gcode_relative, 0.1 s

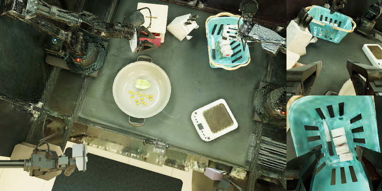R 214 -177 171, 42 11 -90, 14 -99 -5, 63. L 81 145 193, 23 -87 -43, -88 -38 30, 48. Camera -364 65 1088, 22 7 -97, 27 -96 -1

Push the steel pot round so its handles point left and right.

T1 G91 G1 X-19.8 Y8.1 Z8.3 A0.5 B1.6 C-1.5 S62.6
T2 G91 G1 X-4.0 Y-8.8 Z-1.5 A5.8 B-0.5 C-2.5 S34.4
